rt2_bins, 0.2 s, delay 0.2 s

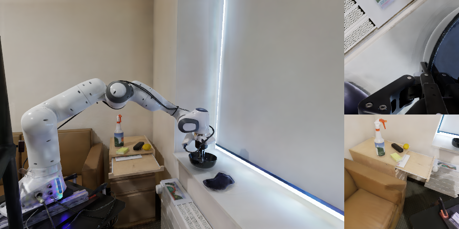R 582 -531 104, 19 3 -98, 97 13 20, 6. Camera -382 -806 542, 89 44 -14, 45 -89 2

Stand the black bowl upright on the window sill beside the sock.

0 128 128 128 128 128 127 254
